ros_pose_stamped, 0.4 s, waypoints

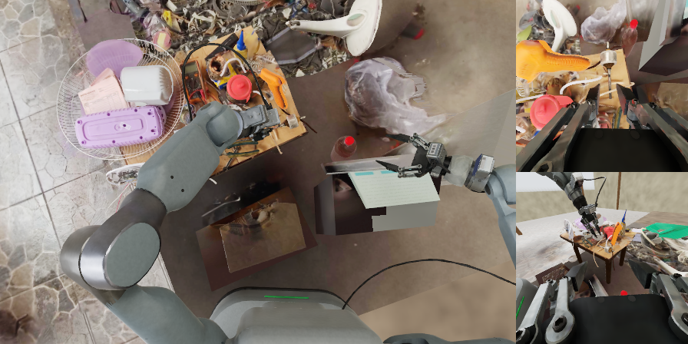R 501 -228 183, 36 86 -36, 92 -39 1, 77. L 592 79 96, 30 -42 -86, -93 -31 -18, 29. Camera 278 107 1055, 17 0 -99, 2 -100 0
right_pose: {position: {x: 0.5012, y: -0.2279, z: 0.1834}, orientation: {x: -0.685, y: -0.459, z: -0.473, w: 0.310}}
right_gripper: {position: 0.0769}
left_pose: {position: {x: 0.5920, y: 0.0789, z: 0.0960}, orientation: {x: 0.766, y: -0.583, z: 0.257, w: 0.079}}
left_gripper: {position: 0.0288}

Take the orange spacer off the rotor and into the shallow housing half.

right_pose: {position: {x: 0.5388, y: -0.1947, z: 0.1674}, orientation: {x: -0.657, y: -0.508, z: -0.444, w: 0.338}}
right_gripper: {position: 0.0622}
left_pose: {position: {x: 0.5878, y: 0.0691, z: 0.0908}, orientation: {x: 0.766, y: -0.583, z: 0.258, w: 0.082}}
left_gripper: {position: 0.0280}
